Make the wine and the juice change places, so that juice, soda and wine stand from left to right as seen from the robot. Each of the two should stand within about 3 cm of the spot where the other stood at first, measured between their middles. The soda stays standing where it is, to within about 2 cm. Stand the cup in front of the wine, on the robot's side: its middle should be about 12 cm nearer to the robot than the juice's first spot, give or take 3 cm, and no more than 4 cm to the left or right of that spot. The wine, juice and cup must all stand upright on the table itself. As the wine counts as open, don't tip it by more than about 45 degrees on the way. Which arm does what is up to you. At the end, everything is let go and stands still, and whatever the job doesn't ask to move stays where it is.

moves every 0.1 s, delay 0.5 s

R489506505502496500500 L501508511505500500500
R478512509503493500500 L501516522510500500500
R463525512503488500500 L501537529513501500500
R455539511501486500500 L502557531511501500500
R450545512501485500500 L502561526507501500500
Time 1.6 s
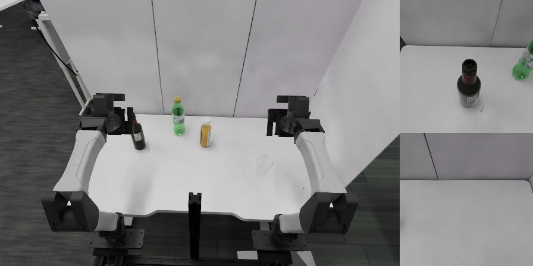C549 R582681408505565576600497496074 L426682413501562578600499499074

R450547512500486500500 L502558521504501500500
R450551513499486500500 L501548509
R450556513498487500500 L501538499494501500500
R450558512498488499500 L501528495493501501500
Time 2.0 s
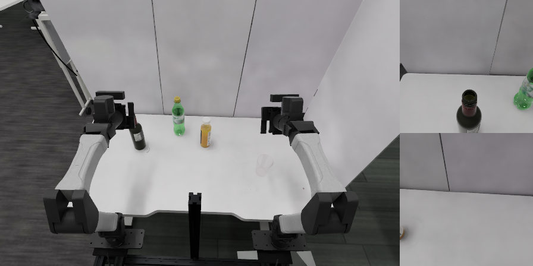C549 R574681413498557582600497505074 L426680425501541591600499499074

R450557512498488499500 L501522496494501500500
R451557512498489499500 L501523495494501500500
R452557511499490500500 L501523495494501500500
R453558510498490500500 L502521496495501500500
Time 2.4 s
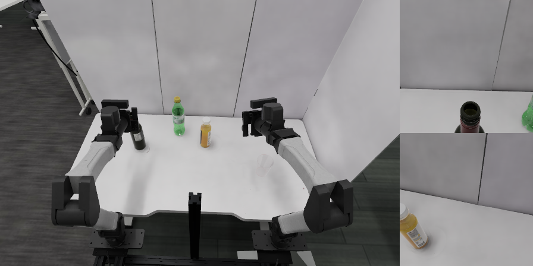C549 R555687421482546587598498521074 L426689434501530596600499499074

R454559509498491499500 L501514497496501500500
R462555506497493498500 L501506498
R469548503497494498500
R483535500496497498500
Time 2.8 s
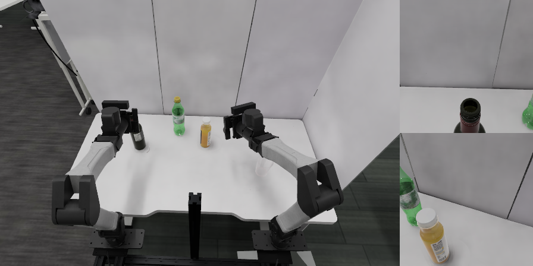C549 R536697428468538587594498535074 L426691434502531595600499499074

R494524498496499498500
R498517498497499498500
R499515498497500499500
R499515498497500499500
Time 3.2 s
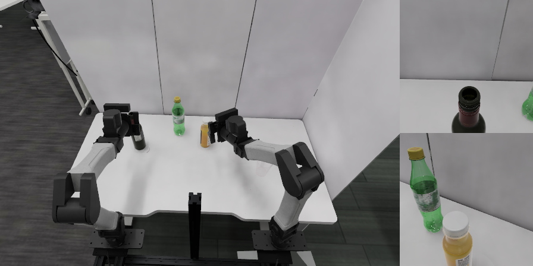C549 R520708433459533585590498544074 L426695433502534594600499498074

R500516498497500498500
R500514498497500498500
R500510498
R500506498
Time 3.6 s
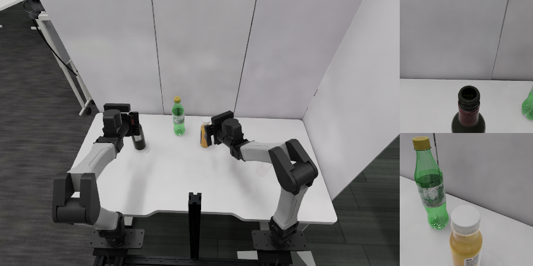C549 R518711433457533584589498546074 L427695433502535594600499498074

R501504498
R501504498
R501504499
R501504499
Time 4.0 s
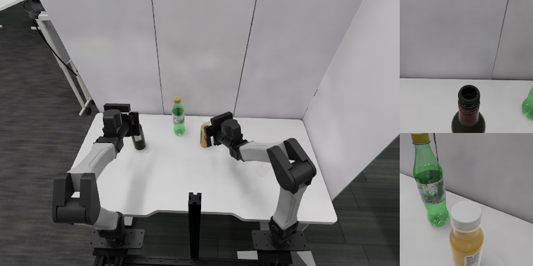C549 R517714433457535584589498546074 L427695432502535594600499498074

R501503498
R501502498
R501502498
R501502498
R501502499
R500501499
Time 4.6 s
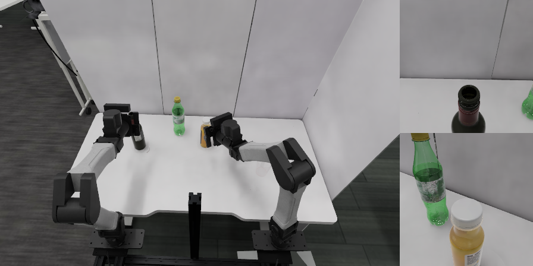C549 R517715433458535583589498546074 L427695432502535594600499498074

hold
hold
R496502509
R491504518
R487506527 L502498511
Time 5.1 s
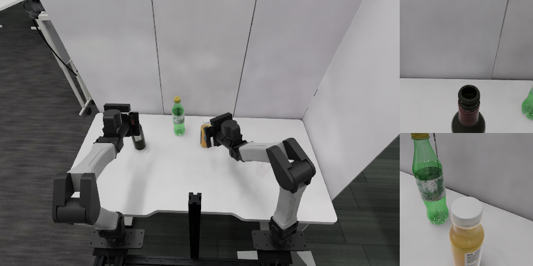C549 R518715433458536583589498546074 L427695432502535594600499498074

R484500532 L504497522
R484497533503500502500 L503501533
R484497533503500502500 L503500539
R485499530503500502500 L504499539504501500500
R487499528503500502500 L504498537504501500500
R491495520503500502500 L503495526504500500500
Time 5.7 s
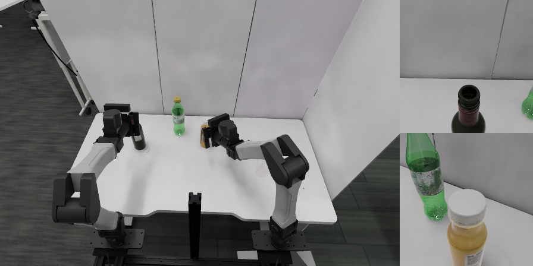C549 R516721436459539582589497546074 L427696433502536593600499498074

R494491514503500502500 L503491518504500500500
R496487511503500502500 L502487513504500500500
R496487511504500502500 L503487512504500500500
R496488510503500502500 L503487512504500500500
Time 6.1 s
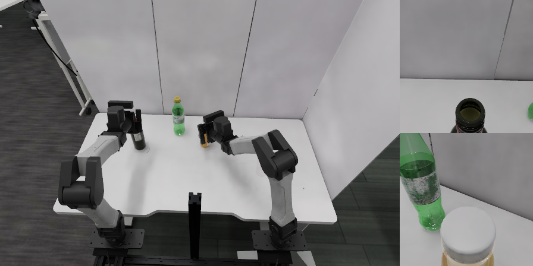C549 R511724445459539582589497546074 L427701442502538593600499498074

R496489509503500502500 L502488512504500500500
R497490508503500502460 L502490510503500500460
R499494505502500501460 L501495505501500500460
R500498503501500501472 L501499502500500500460
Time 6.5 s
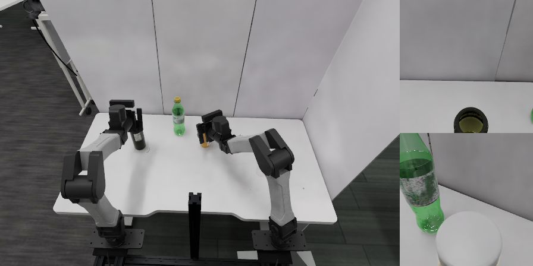C549 R510725446459539582589497546074 L427702444502538593600499498074

R499499501500499500483 L501500501500500500463
R499499501500499500483 L500501500500500500473
R498499500500499500483 L500501500500500500474
R498498500 L500501500500500500474
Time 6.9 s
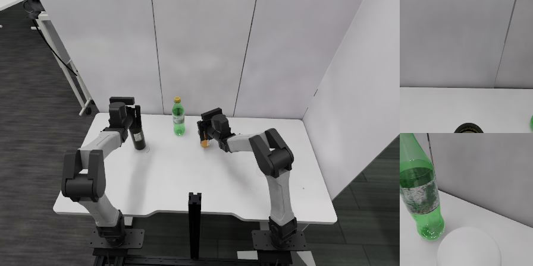C549 R509723448458537583589498546054 L427699447503535594600499497048

L500501500500500500474
R499486500 L500488500
R499473500 L500476500
R500461500 L500463501
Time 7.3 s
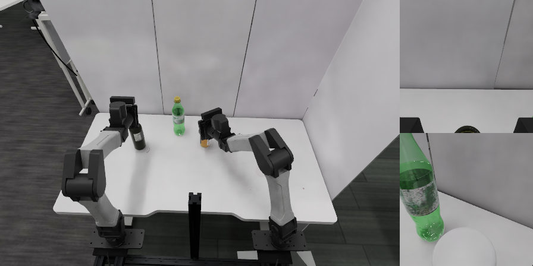C549 R509723449458537583589498546049 L427699448503535594600499497027

R500449500503500502490 L500451503504500500490
R500450500506500503490 L500452505507500499490
R498450503508500504490 L500453508511500499490
R498451504509500505490 L500458508511500499490
R498451504510500505490 L500462506510500499490
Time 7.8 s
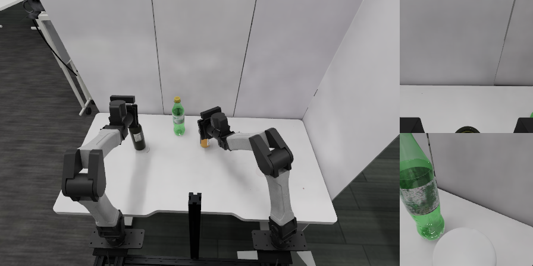C549 R509723449459541582589498546049 L427699446503540592600499497026

R498451505510500505490 L500463505510500500490
R498451505510500505490 L500463505510500500490
R498454504509500505490 L500465505509500500490
R498464504508500504490 L500471502508500500490
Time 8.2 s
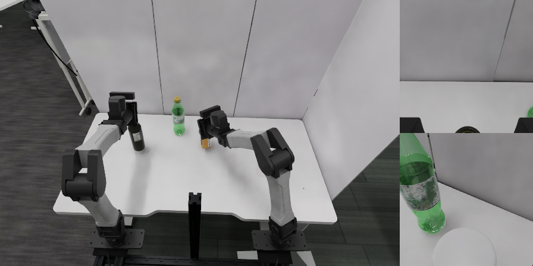C549 R509723447459545579588498547049 L427697446503543590600499497026

R499478503505500502490 L500478500506500500490
R500494501 L500486498504500500490
R501505499 L500491499
R501507499 L500495500
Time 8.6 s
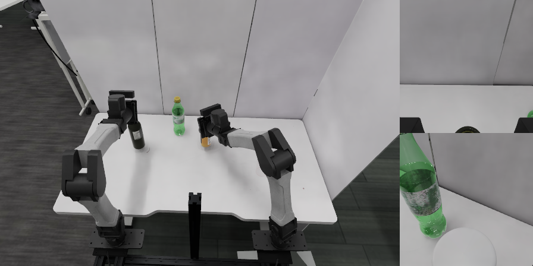C549 R509718447459542581588498547049 L427694447503541591600499497026

R501508498
R501507499
R501507499
R501507499
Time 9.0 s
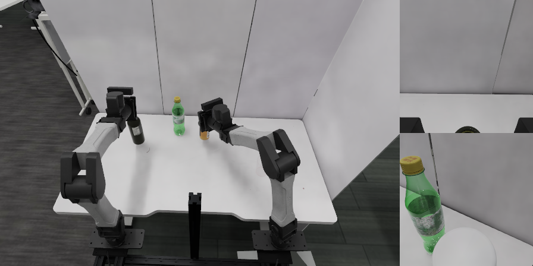C549 R508709449457535583588498547049 L427688448503537593600499497026

R501506499
R501506499
R501506499
R501506499
R501505499
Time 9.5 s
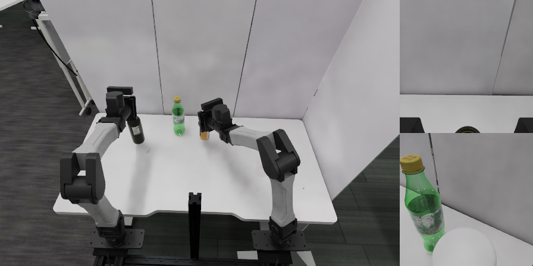C549 R508709449457535583588498547049 L427688448503536593600499497026

R486506494499498500490 L497500488
R472505489499495500490 L493500476500498500490
R453506484499491500490 L488503457500497500490
R437506480499488500490 L483516443497496500490
R428504483499487500490 L481529438493495500490
R428503486500487500490 L477536439490494500490
R429501492500489501490 L480537448490494500490
R430502494500490501490 L484534458491495500490
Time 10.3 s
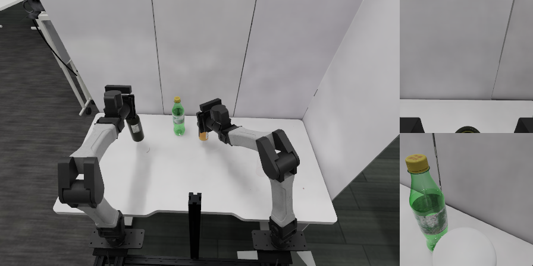C549 R505709447455536582587497549049 L427682444503531595600499497026

R429502497500490501490 L490532476492496499490
R428503498500491501490 L493534488491497499490
R432505501501492501490 L495537496490498499490
R435508503501493501490 L496539497489499499490
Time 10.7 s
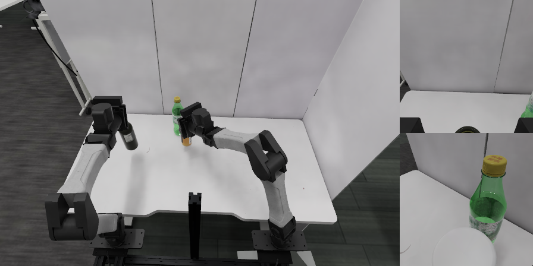C549 R482710439444537574579497562049 L423678425499528596600499501026

R457519503501496501490 L496539497489499499490
R478529503 L495539497490498499490
R493534503 L496534498491499500490
R498534503 L498524499493499500490
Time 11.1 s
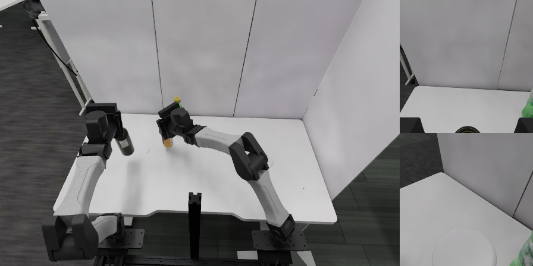C549 R458711437436538567571497570049 L421677417497526596600499504026

R501530502 L499511501496500500490
R503528501497500498490 L500503501
R503526501497500498490
R503523501497500498490
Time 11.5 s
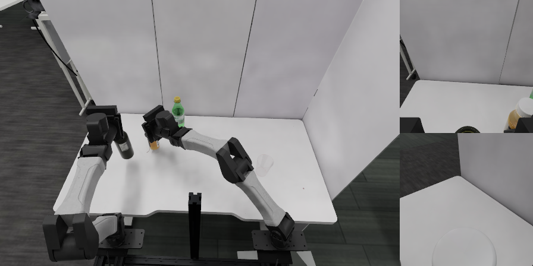C549 R444715436431536563567497574049 L420682416496531595600499505026

R503522501498500498490
R503522501498501498490
R503521501497501498490
R503516501498500498490
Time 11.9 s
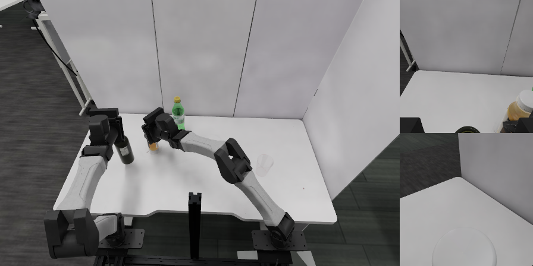C549 R443717436430534563567497575049 L419687416495535593600499505026

R502506501
R502499501
R502499501
R502499501
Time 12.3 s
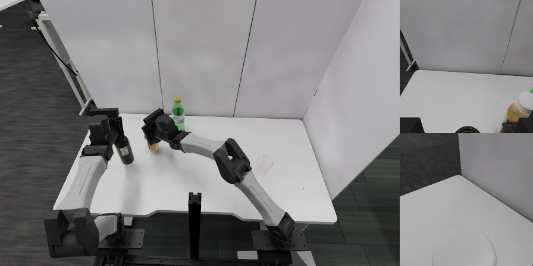C549 R443720436431535563567497575049 L419687416495536593600499505026

R502499501
R502499501
hold
hold
hold
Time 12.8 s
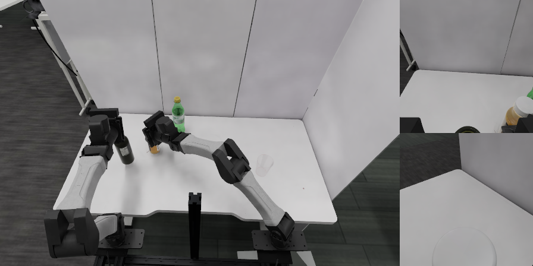C549 R443723436431536562566498575049 L419687416495536593600499505026

R501499500500501500516
R501499500500501500517
R501499500500501500514
R499498499
R499498498
R498497498
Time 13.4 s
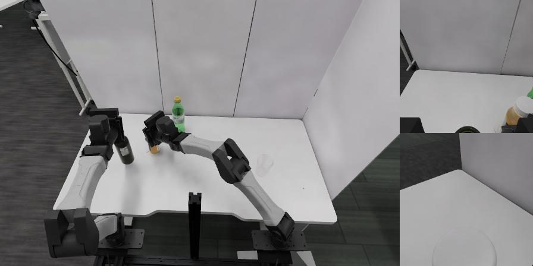C549 R443723436431536562566498575050 L419687416495536593600499505026

R498497498
R509492489
R519487479
R531480470500500500507
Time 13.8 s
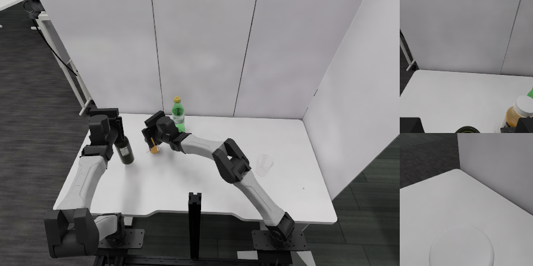C549 R444723437431536563567498574065 L419687416495536593600499505026

R537470467501500501507
R545470469500502499500
R552476472499504497500
R560485478497508494495 L515499496501504500490
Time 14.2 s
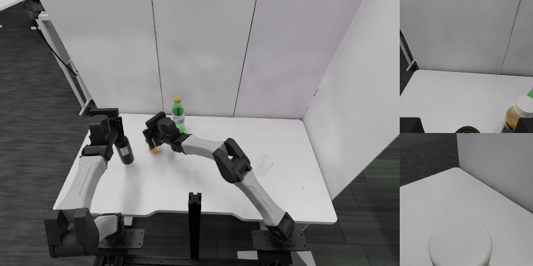C549 R446725435432537563567498574065 L419687416495536593600499505026

R567493482495510492495 L530499492501509500490
R570497484494512490500 L551499490501516500490
R570497484494512491500 L564499489501521499490
R569495483494513492495 L570501492500523499490
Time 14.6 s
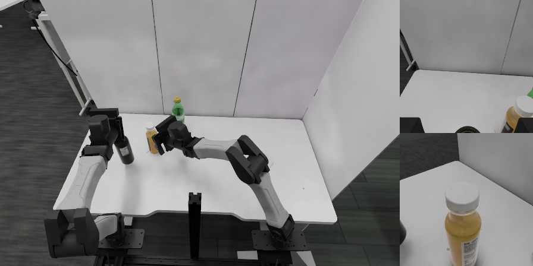C549 R461718423433540563567497574073 L419687416495536593600499505026

R569495483494514492495 L570503497500522499490
R569496483494515493494 L571503504500521499490
R568497483493515493500 L571500511500520499490
R569498482492516494495 L569493517501517499490
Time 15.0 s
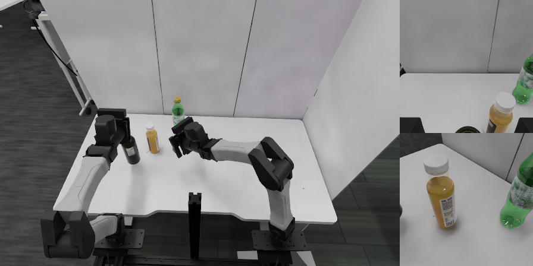C549 R483716416444550566574494567067 L431686416506535593600500494026

R568498483492517494500 L568487523503515498490
R567498482491519495495 L566484529504513497490
R567499482491520495500 L564486533504511497490
R566500481491521496495 L562488536503509498490
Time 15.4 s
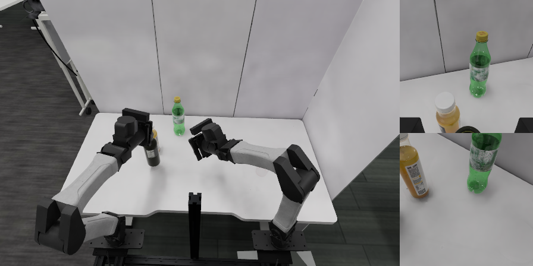C549 R508714409460560569582490557060 L456690416529538588595500468026

R566500481490522497500 L561490537502508498490
R563500482490522498495 L559489540502507498490
R559500483491523499500 L557487542503506497490
R548501485492520500500 L554489542503505497490
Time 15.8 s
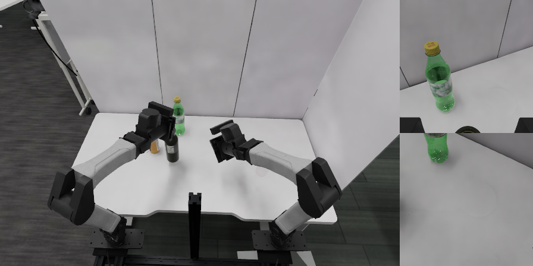C549 R532713403478570568590488542053 L479690424544538581588500453026

R539502487493517500500 L551492539502504498490
R522502493495510501500 L535505524501503498490
R509501497498505501500 L520516511502502498490
L508520501
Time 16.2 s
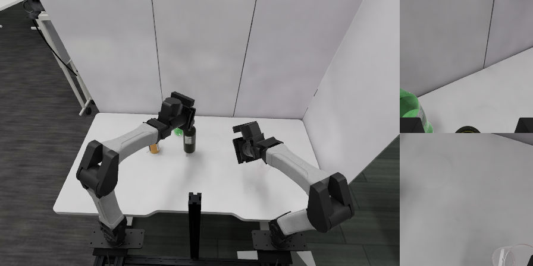C549 R556712396498578563597486520047 L498691439550538578584500446026

L504523498
R500502499 L500523494
R499502499 L500522492496501502490
R499502499 L500516493497501502490
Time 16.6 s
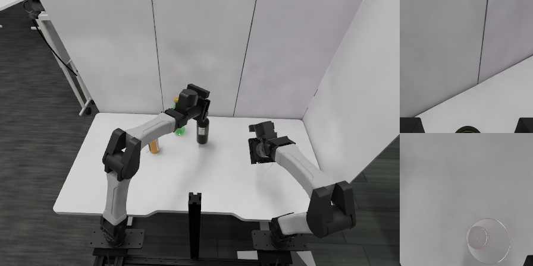C549 R569712392509581557599486504046 L513693452553537576582500443026

R500502499 L500511494
L500510493
L500510493
L500508494
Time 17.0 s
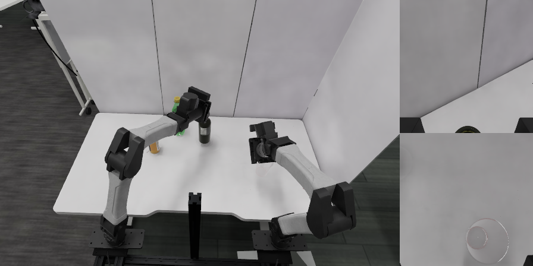C549 R569711392509581558599486504046 L514696453554533577582500443026

L501503495
L501503495
L501503495
L500503496
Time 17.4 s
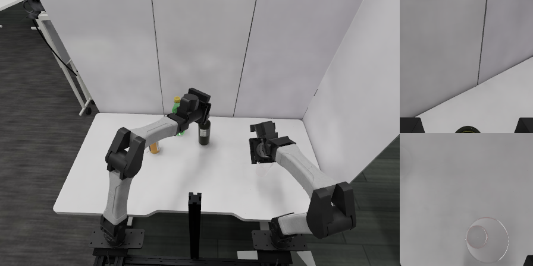C549 R569712392509581557599487503046 L514698453554535577582500443026

L500503496
L500503496
L500503497
L500502498
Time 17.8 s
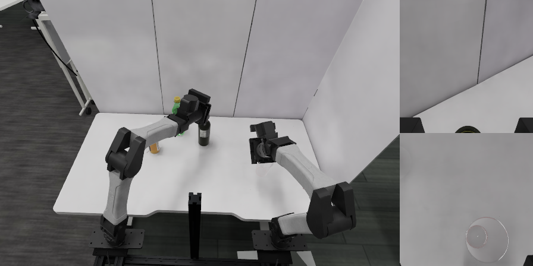C549 R569712392510581557599487503046 L514699453554534577582500443026

L500502499
L500502499
L500502499
L500502499
